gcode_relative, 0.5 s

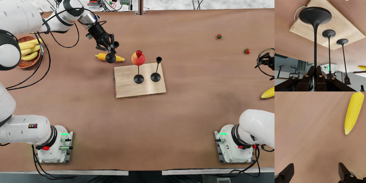R 307 -646 233, 1 1 -100, -77 -63 -1, 89. L 450 168 234, -55 -57 -61, 73 -68 -2, 8. Camera -102 16 1030, 36 2 -93, 0 -100 -2

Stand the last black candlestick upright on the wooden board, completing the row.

T1 G91 G1 X-5.4 Y-57.5 Z-22.3 A0.1 B0.0 C-4.1 S89.4
T2 G91 G1 X-31.3 Y-17.4 Z-7.9 A-4.8 B4.2 C3.8 S0.0
